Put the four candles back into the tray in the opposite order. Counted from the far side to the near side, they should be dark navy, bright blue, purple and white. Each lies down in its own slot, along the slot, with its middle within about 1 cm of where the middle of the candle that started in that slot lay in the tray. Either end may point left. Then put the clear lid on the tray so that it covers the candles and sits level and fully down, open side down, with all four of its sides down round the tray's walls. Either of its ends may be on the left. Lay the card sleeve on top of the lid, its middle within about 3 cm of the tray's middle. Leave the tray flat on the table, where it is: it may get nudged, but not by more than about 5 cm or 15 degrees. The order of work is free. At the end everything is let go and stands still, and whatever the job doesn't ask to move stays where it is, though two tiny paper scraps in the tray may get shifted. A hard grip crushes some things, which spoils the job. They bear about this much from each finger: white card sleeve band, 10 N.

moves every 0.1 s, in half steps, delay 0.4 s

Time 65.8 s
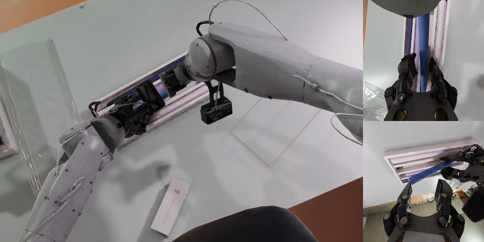C578 R500797335468595503416473454061e580703295 L482813326544571555556527421031e430746220

R497500495 L501506494
R497500495 L501508496498500500469
R495500495 L501508496498500500469
L501504496500500500482
L501504496500500500483
L501504496498500500483
L501502496498500500483
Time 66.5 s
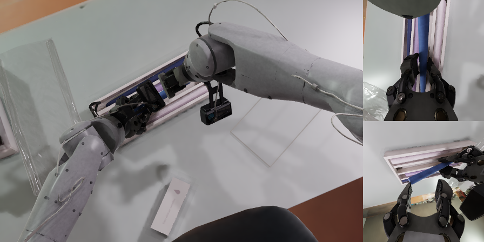C578 R499797334467595502416472454061e580703295 L482814326544571555556526421019e430746220

L500502498
L500504498
hold
hold
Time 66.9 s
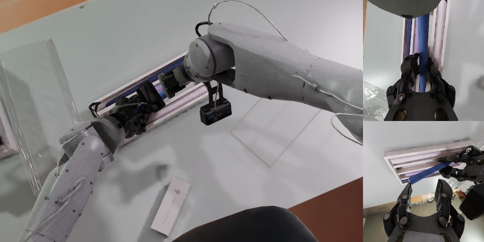C578 R499797334468595502416472454061e580703295 L482814326544571555556526421018e430746220

R522494518 L506498501
R547486534502500500500 L512492503
R562480550 L517490506
R562486558506504501500 L520486509499502504490
R559492564506504501500 L518482511496502509490
R562498567506504501500 L518478513496500509490
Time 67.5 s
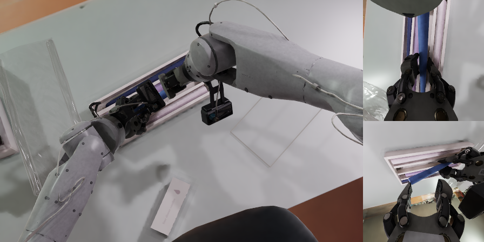C578 R501796335467594501417471453061e581703295 L482814326543572555556526421018e430746220

R559500568508506502500 L517476514494500515490
R560504566506506501500 L514478512488502522490
R547504551 L514476512492502517490
R530502530 L516480483491502504490
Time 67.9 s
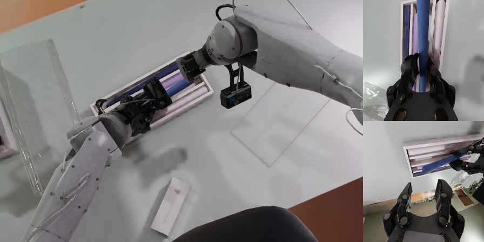C578 R511794344465594503417471452061e586702295 L484813326540576552554526420018e432746223

R512500511 L519488447484502496490
R507500506 L520488445485502494490
R507500506 L518490445485502494490
R509500506 L519490439483502494490
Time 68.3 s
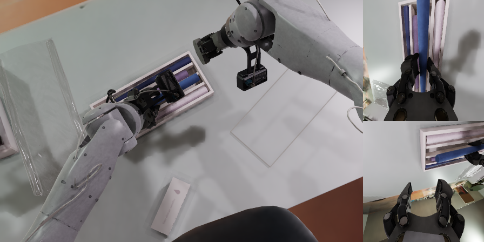C578 R519794354464593506417470453061e588703294 L487811326530584545551526418018e435745227

R509500506 L518490443483502494490
R507500506 L517506449485502494490e505516479
R505498505 L515518454487500495490e509518480
R503498503 L518520459487500495490
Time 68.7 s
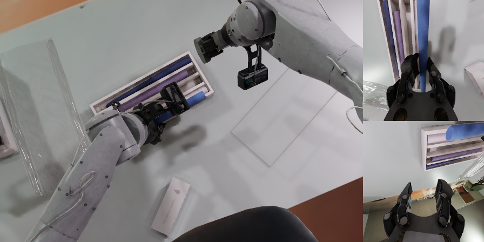C578 R519794355464593506417471453061e588703294 L490810313533588534550514415018e433746224

L513520482495500497490
L507524498
L502528499
L502520500
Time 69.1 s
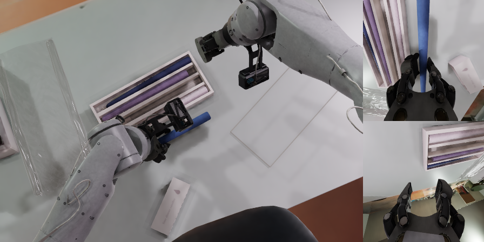C578 R520794355464593507416471453061e588703294 L493812302536591523549502413018e434749220

L504512501
L503508503
L503510503
L501510502
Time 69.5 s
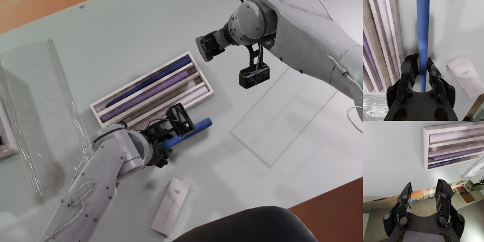C578 R520794355464593507416471454061e588703294 L494817300536591521550501413018e435750219

L504508501
L503508503
L503508503
L503504503500500498519
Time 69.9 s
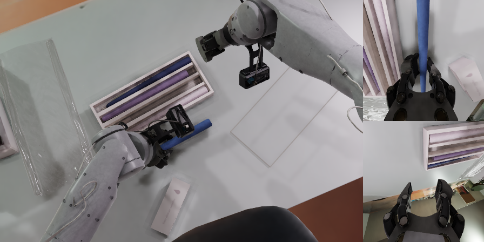C578 R520794355464593507416471454061e588703294 L494820300536591521550501413018e435750219

L503498503500500498519
L503496503500500498516
L503496503
L501496502
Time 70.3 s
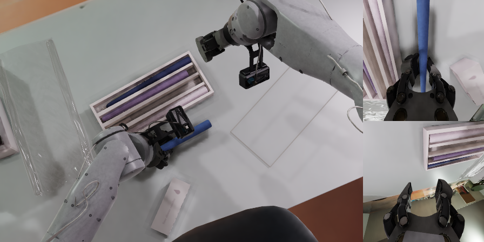C578 R520794355464593507416471454061e588703294 L494822300536591521550501413019e436750219

L501496502
L501498502
hold
hold
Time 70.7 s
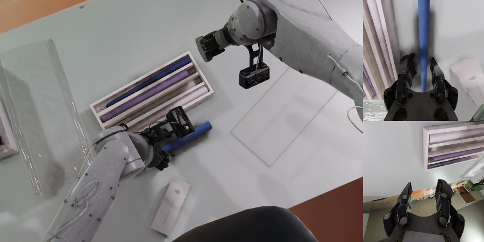C578 R520794355464593507416471454061e588703294 L494822300537591521549500413036e436750219

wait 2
R478518488 L500470502
R456534477 L500440502
R458534471 L499442506
R457532473 L497442505509500498500
R451536474 L495434503513498497500
R443542465 L497428503513498497500
R450538467 L488436516511498497500
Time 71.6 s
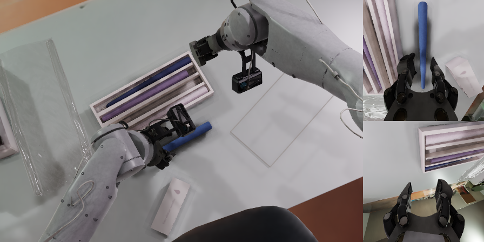C578 R516798353465593507416472453061e585705294 L495815300538590521549500413036e434750219

R455534473 L477442534513498497500
R462528478 L472448540513498499500
R477516486 L468466548513498497500
R491506494 L461486558513498497500
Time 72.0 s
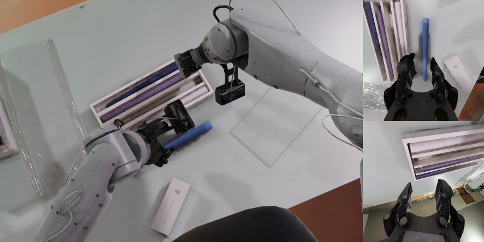C578 R507805348465593507416472453061e579709294 L494802301539588528550505414036e430748217

L452498562511496498500
L456502563511496498500
L460504564513496497500e508496518
L460508562511498497500
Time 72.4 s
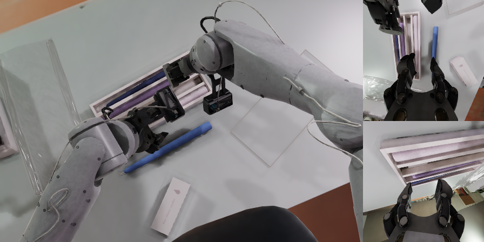C578 R501809344465593507416472453061e575712293 L489793310542583536551512415036e428746219

L468530548511498497500
L475546533511496498500
L486552517506498499500
L489544512504498499500
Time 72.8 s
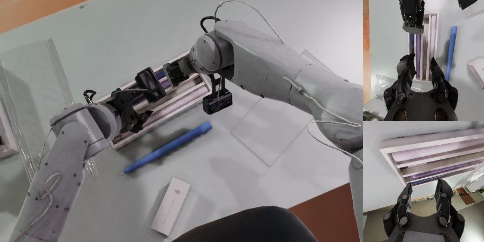C578 R501809345464593507416471453061e575713293 L481794323543579544552518417036e428744221

L494536507
L498530500502498499500
L501526496
L499524496502500500500
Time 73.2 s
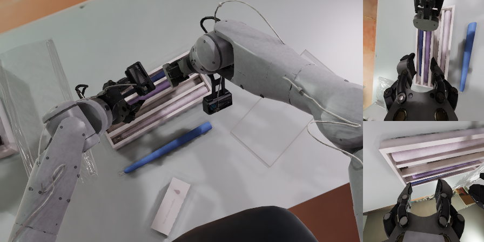C578 R501809344464593507416471453061e575713293 L477801330544574551554523419036e430745223

L499520498
L500518498502500500500e496496501
L499518498e494496501
L494516499502500500500
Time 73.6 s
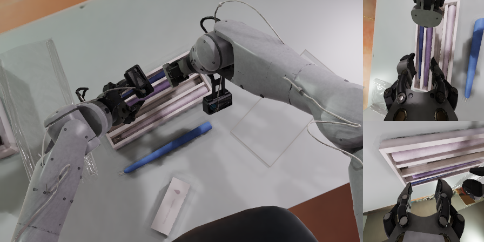C578 R501809344464593507416471453061e575713293 L476806331544573553555525420036e431745223

L494512501
L494508499
L497506497
L499504498
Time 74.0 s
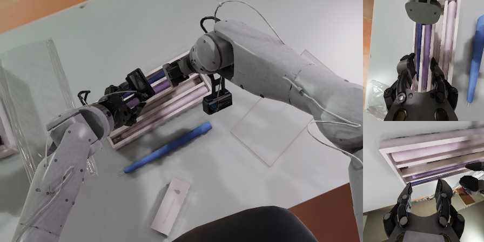C578 R501809344464593507416471453061e575713293 L477809331544572554555526420036e431745223

L499504498
L498504500
L498504500
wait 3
R504508501 L501502502
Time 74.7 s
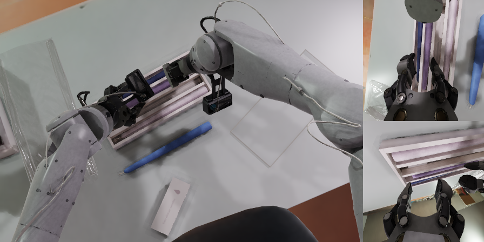C578 R501809344464593507416471453061e575713293 L476811331544571554555526421036e431745223

R510516502502500499500 L503506503
R508518502 L503506503
R504516499 L501504502
R502512500 L499502504
R500510500 L501502502
